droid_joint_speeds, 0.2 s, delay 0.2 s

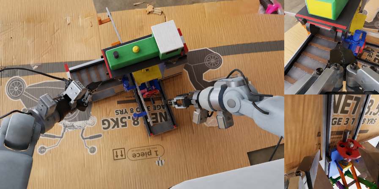R joints -51 45 -27 87 -103 24 -5, 379 -105 76, 34 53 -78, -23 85 48, 60. L joints 67 -50 -11 -89 -16 4 41, 448 124 215, 46 -74 -49, -86 -52 -2, 0. Camera 110 65 1206, 26 -6 -96, -22 -98 0

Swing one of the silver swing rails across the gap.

[0.15, -0.20, -0.14, -0.10, -0.38, -0.03, 0.44, 0.39, -0.49, -0.07, 0.23, 0.34, -0.01, 0.10, 0.06, 1.00]
